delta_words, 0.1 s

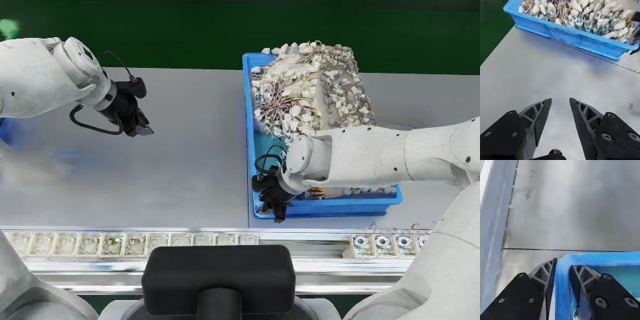R 84 778 359, -38 92 -2, -4 1 100, 15. L -216 649 518, 39 90 19, 43 0 -90, 31. Camera 850, 3 84 55, 100 -3 0

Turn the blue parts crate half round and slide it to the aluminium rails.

R left 30 up 5 near 4 tipleft 3 close 2 L right 0 open 1
